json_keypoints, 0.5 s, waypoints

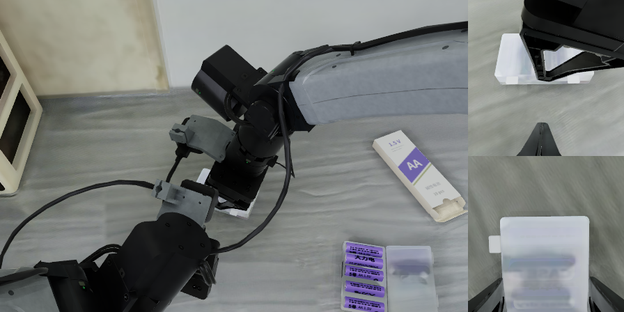R 295 40 28, 14 32 -94, 91 -41 0, 57. L 215 81 39, 74 -33 -58, -41 -91 -1, 0. Camera -59 37 551, 62 -2 -79, -6 -100 -2
{"right": {"points": [277.5, 1.6, 140.1, 259.5, 55.5, 27.7, 329.6, 24.1, 27.6]}, "left": {"points": [126.4, 120.1, 109.2, 211.4, 71.5, 39.0, 219.6, 89.8, 39.2]}}

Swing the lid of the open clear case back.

{"right": {"points": [303.2, -8.7, 146.0, 264.0, 54.3, 44.9, 329.1, 25.7, 28.2]}, "left": {"points": [126.5, 120.0, 109.3, 211.4, 71.5, 39.0, 219.6, 89.7, 39.2]}}
